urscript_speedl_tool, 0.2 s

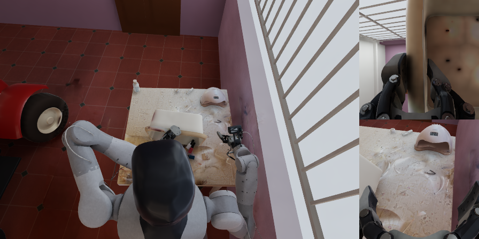R 310 1012 557, -23 25 94, 97 1 23, 126. L 14 891 485, 73 -15 67, 1 98 21, 27. Camera 1213, 2 85 52, 100 -2 0

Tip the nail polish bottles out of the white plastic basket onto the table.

speedl(in_tool([0.000, 0.000, 0.000, 0.00, 0.00, 0.00]), a=5) # right
rq_move(0) # right
speedl(in_tool([0.005, 0.007, -0.002, 0.08, 0.00, 0.05]), a=5) # left
rq_move(255) # left
